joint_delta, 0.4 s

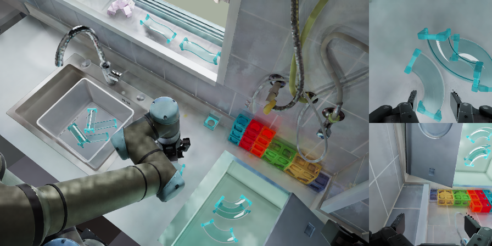R joints 44 -126 109 -96 -71 -42, 377 -285 628, 48 -3 -87, 1 100 -3, 88. L joints 71 -85 130 -136 -91 -61, 438 197 248, 0 -1 -100, -68 74 0, 52. Camera 166 -47 1156, 39 27 -88, 56 -83 0

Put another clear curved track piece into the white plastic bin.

L500507503492500500501
